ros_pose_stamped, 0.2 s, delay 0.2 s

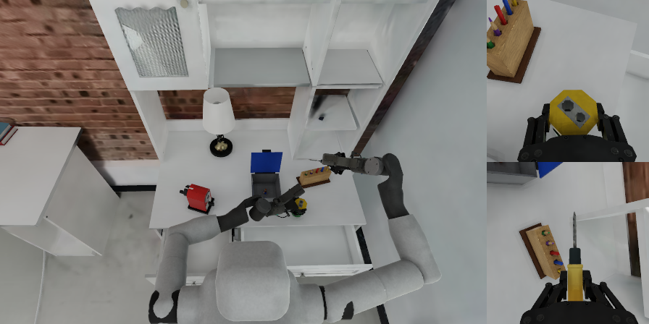R 540 -365 263, 60 32 -74, 80 -13 59, 20. L 433 -256 82, 33 -77 -55, -92 -40 0, 54. Camera -96 25 1195, 57 -2 -82, -2 -100 1
right_pose: {position: {x: 0.5399, y: -0.3651, z: 0.2629}, orientation: {x: 0.666, y: 0.652, z: 0.348, w: 0.101}}
right_gripper: {position: 0.0196}
left_pose: {position: {x: 0.4328, y: -0.2560, z: 0.0817}, orientation: {x: 0.737, y: -0.481, z: 0.397, w: 0.261}}
left_gripper: {position: 0.0540}

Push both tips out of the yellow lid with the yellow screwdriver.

right_pose: {position: {x: 0.5398, y: -0.3651, z: 0.2630}, orientation: {x: 0.666, y: 0.651, z: 0.348, w: 0.102}}
right_gripper: {position: 0.0000}
left_pose: {position: {x: 0.4317, y: -0.2524, z: 0.0772}, orientation: {x: 0.741, y: -0.483, z: 0.390, w: 0.256}}
left_gripper: {position: 0.0137}
